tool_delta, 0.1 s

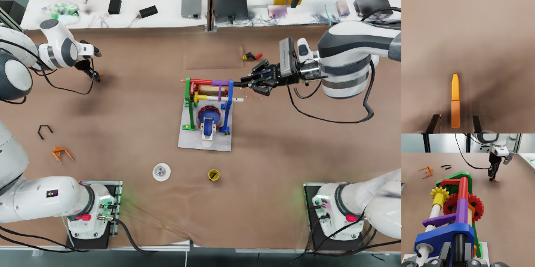R 141 608 402, -87 48 9, 8 -3 100, 16. L -602 912 640, -1 100 0, 83 1 -56, 33. Camera 930, -3 94 33, 100 3 0

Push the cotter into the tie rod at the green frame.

R500500500500500500484 L502498501500499500499
